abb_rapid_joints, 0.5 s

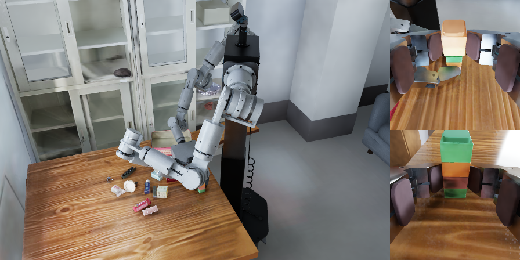R joints -56 107 149 28 -10 47 -138, 161 311 29, -48 79 -38, 86 51 0, 36. L joints -108 -66 109 -96 -85 128 99, 182 323 127, -68 -46 -57, -54 84 -2, 36. Torso joints 362. Base. Camera 17 1722 1367, 10 -82 -56, -99 -13 0
T_ROB_R: MoveAbsJ [-56.0,106.7,148.5,28.1,-10.3,46.6,-137.6], vmax, fine, tool0;
T_ROB_R: g_MoveTo 35.8;
T_ROB_L: MoveAbsJ [-107.8,-66.1,108.7,-95.7,-85.3,128.0,98.7], vmax, fine, tool0;
T_ROB_L: g_MoveTo 36.3;
Set_torso [361.9];
Set_base [0.0,0.0,0.0];

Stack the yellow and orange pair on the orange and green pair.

T_ROB_R: g_MoveTo 35.4;
T_ROB_L: MoveAbsJ [-105.9,-66.5,109.3,-96.4,-83.7,126.8,99.6], vmax, fine, tool0;
T_ROB_L: g_MoveTo 35.7;
